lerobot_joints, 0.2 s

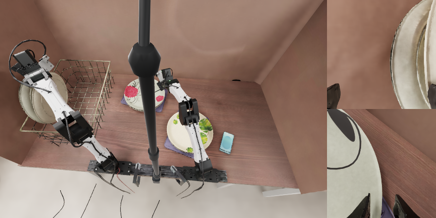R joints 23 152 135 -28 -2 -18, 622 23 78, 64 30 -71, 58 -79 20, 20. L joints 45 103 118 -42 -15 76, 322 657 402, 39 80 -45, -10 -45 -89, 88. Camera -180 -30 964, 54 2 -84, 8 -100 2
{"right_j1.pos": 23.5, "right_j2.pos": 151.6, "right_j3.pos": 135.3, "right_j4.pos": -28.3, "right_j5.pos": -1.5, "right_j6.pos": -18.4, "right_grip.pos": 21, "left_j1.pos": 44.7, "left_j2.pos": 103.1, "left_j3.pos": 117.8, "left_j4.pos": -42.2, "left_j5.pos": -15.3, "left_j6.pos": 76.4, "left_grip.pos": 91}

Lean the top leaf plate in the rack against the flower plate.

{"right_j1.pos": 23.5, "right_j2.pos": 151.6, "right_j3.pos": 135.3, "right_j4.pos": -28.3, "right_j5.pos": -1.5, "right_j6.pos": -18.4, "right_grip.pos": 20, "left_j1.pos": 46.1, "left_j2.pos": 105.4, "left_j3.pos": 116.0, "left_j4.pos": -38.4, "left_j5.pos": -13.3, "left_j6.pos": 81.2, "left_grip.pos": 92}
